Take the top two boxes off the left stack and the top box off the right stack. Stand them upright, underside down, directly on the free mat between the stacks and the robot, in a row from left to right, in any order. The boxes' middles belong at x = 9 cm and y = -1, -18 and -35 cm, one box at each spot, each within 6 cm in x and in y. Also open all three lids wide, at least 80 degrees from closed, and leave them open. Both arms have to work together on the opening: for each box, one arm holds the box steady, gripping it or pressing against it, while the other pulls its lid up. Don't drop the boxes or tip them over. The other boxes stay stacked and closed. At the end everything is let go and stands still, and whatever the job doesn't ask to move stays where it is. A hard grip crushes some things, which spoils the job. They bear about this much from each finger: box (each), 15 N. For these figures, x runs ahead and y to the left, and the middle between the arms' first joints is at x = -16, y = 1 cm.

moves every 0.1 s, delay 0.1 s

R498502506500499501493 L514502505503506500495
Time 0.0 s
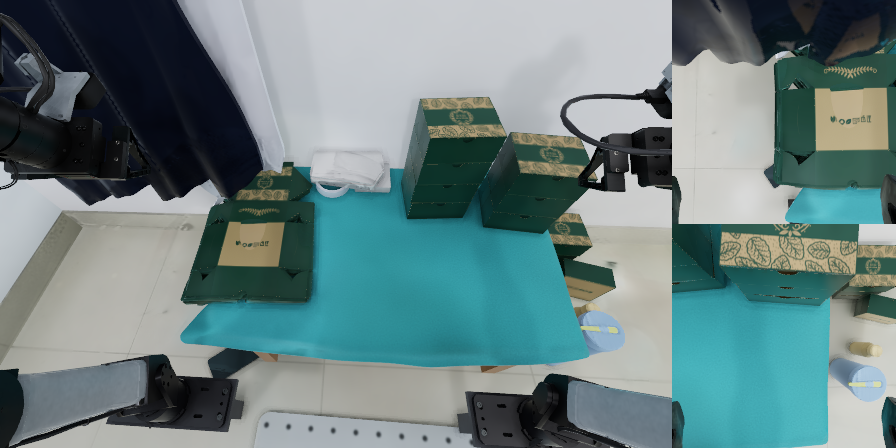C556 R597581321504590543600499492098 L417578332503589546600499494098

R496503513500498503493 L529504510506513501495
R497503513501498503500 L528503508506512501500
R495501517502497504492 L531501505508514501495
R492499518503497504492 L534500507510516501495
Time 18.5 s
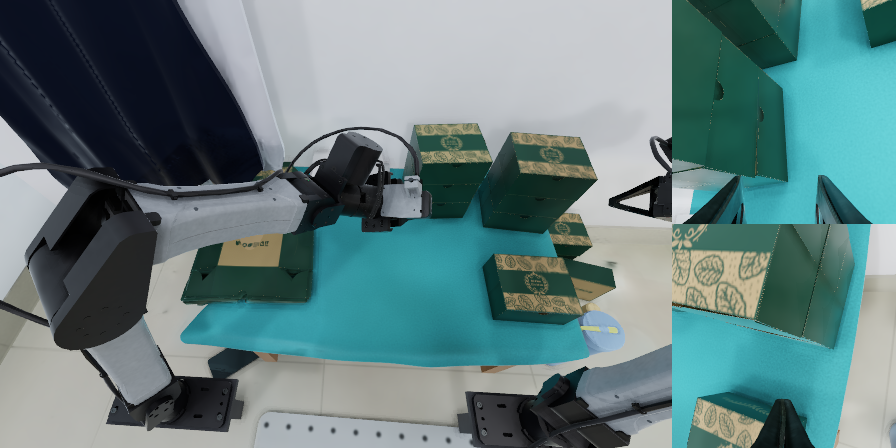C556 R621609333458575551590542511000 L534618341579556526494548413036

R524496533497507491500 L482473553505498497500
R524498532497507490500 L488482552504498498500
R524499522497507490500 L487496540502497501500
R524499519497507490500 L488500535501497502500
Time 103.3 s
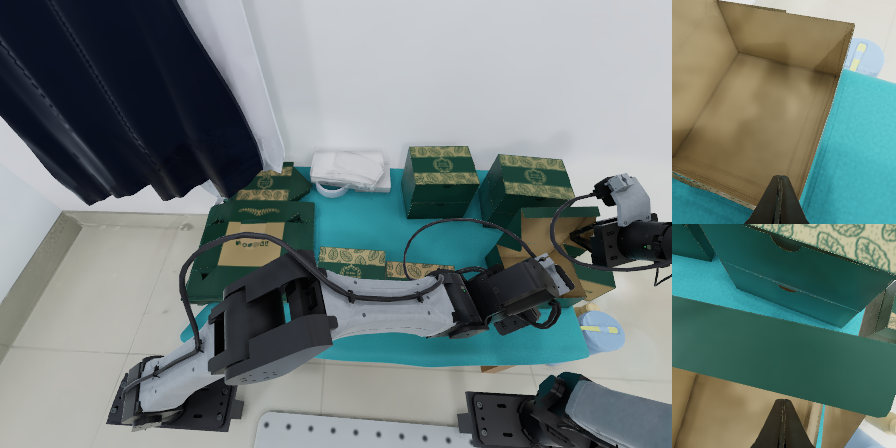C556 R606621323483581556597504524000 L582638303573561532534509407000

R501492502503499499500 L498505500
R501493502 L499505500
R501494502 L499505500
R501495502 L499505500
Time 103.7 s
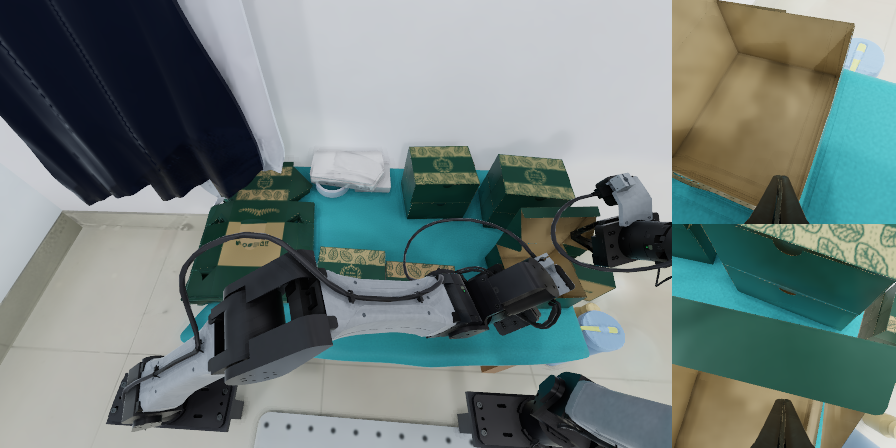C556 R606620323483580557597503525000 L582638303573561532534509407000

R501496502 L499505500
R501496502 L499505500
R501496502 L499505500
R501497502 L499505500
R501498501 L499505500
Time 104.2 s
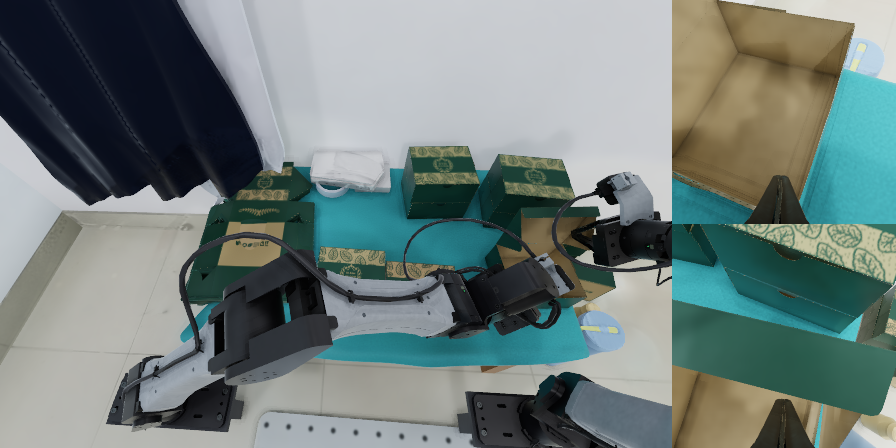C556 R606619323483580558597502525000 L582638303573561532534509407000

L499505500
L499505500
R500500490 L499501500
R499500480 L499497500
R496502468 L498492500
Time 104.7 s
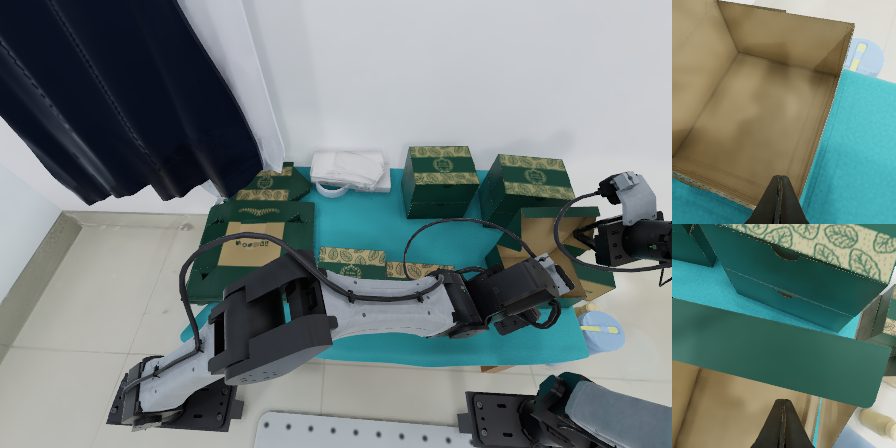C556 R607618322484579559597502524000 L582638303573561532534509407000

R492509460 L498487500
R490515466498498502500 L498486500
R482517470497498502500 L497480499
R474519469495498502500 L497474498
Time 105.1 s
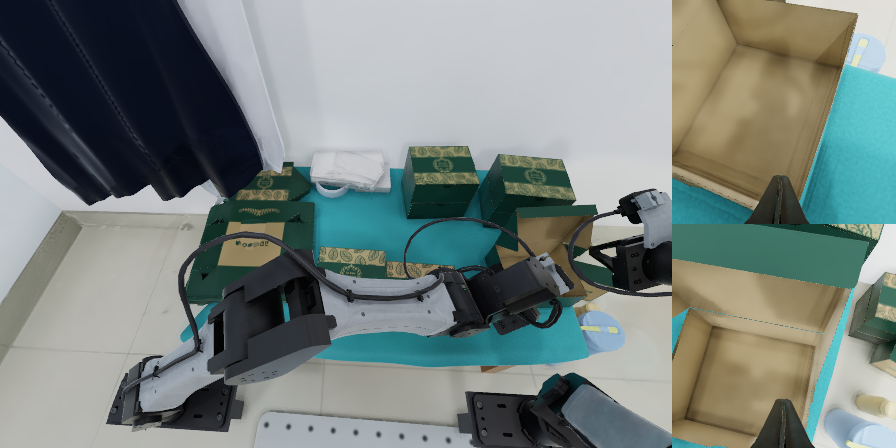C556 R606616312486578560597500522000 L581638303571562532535509407000

R476518473495499502500 L498473498
R473518479494501501500 L490468495500501497500
R467521480492502502500 L482462492500501495500
R469521481490503503500 L484461491500501495500
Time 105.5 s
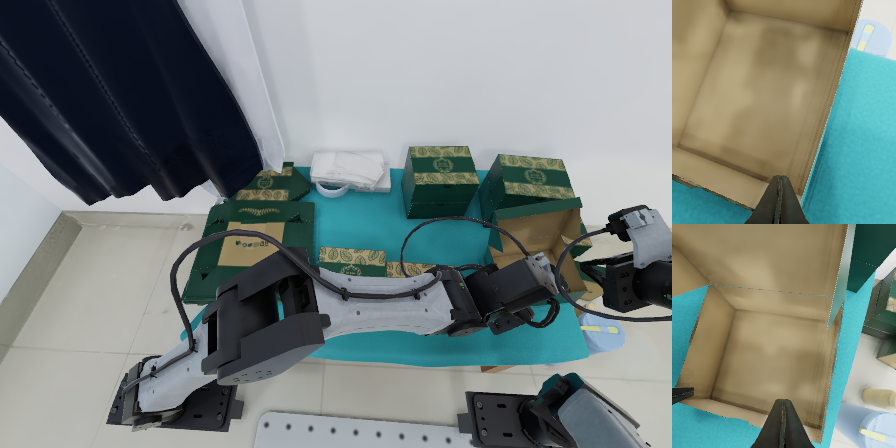C556 R600616306487578561597498524000 L579638304568565533535510407000

R472521483489506503500 L484450493501502492500
R471523483488507503500 L484427498502501486500
R479524485489507503500 L491428499502501485500
R486522486489509503500 L496427503503501484500
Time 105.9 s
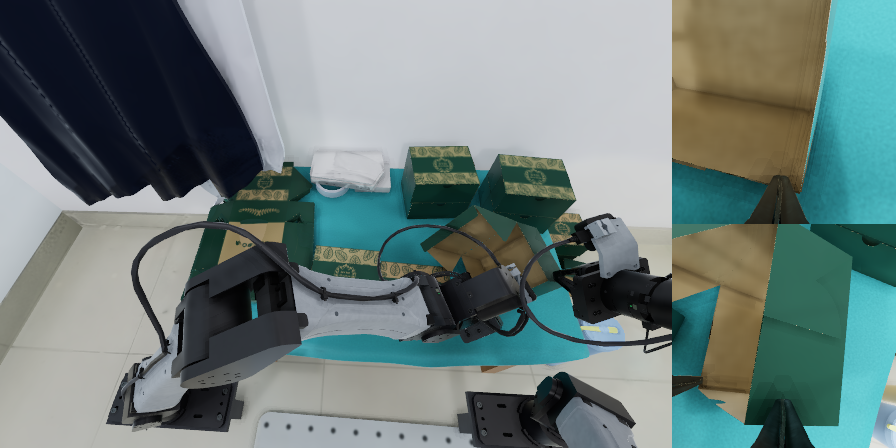C556 R588617302486580558596498526000 L566644301562573531533512406000

R482524485488509502500 L491428511503502485500
R484524486488507502500 L495429510503502485500
R481527483487509503500 L489430515503503486500
R482528483486509502500 L490433513503504487500
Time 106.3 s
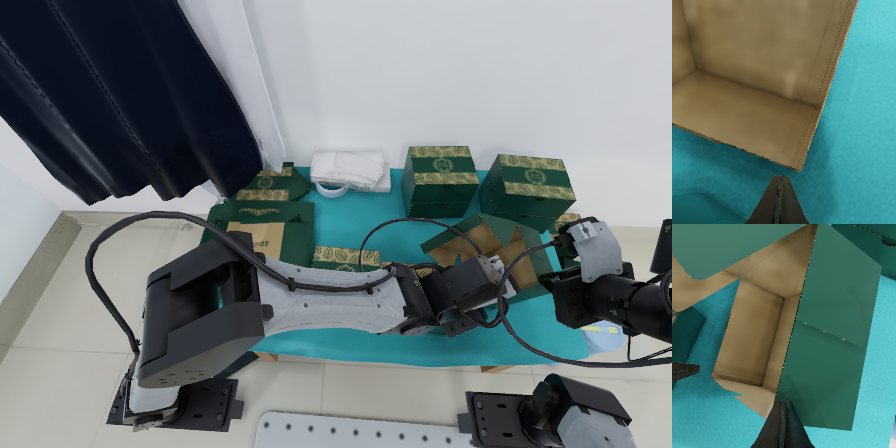C556 R581616300488581558597497525000 L559640302562572529533510406000

R474530481485509502500 L485436520502506488500
R474531480484511501500 L483440528502508489500
R481525484488514499500 L486444528502509490500
R485522487490517497500 L485448528503510491500
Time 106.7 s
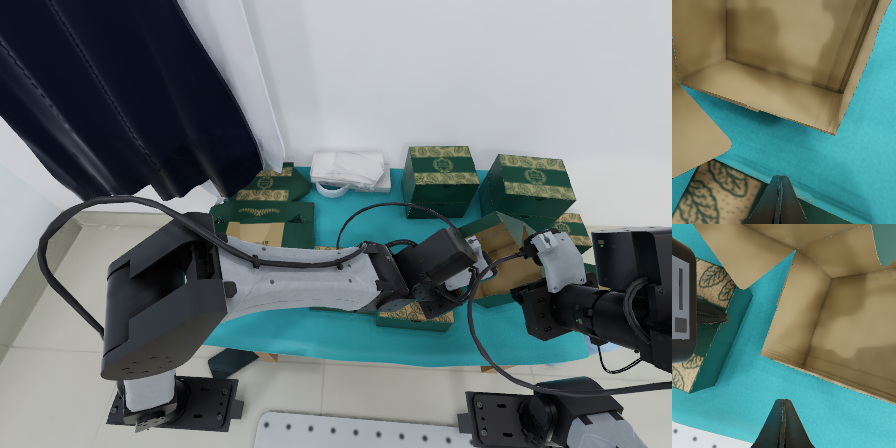C556 R568619295483585549596503528000 L550637309563574524529507404000

R484522488490517495500 L486448527503512491500
R486521490491516495500 L488448525504512490500
R486517492493517494500 L487449529504512490500
R482513493495516495500 L486450529504513491500
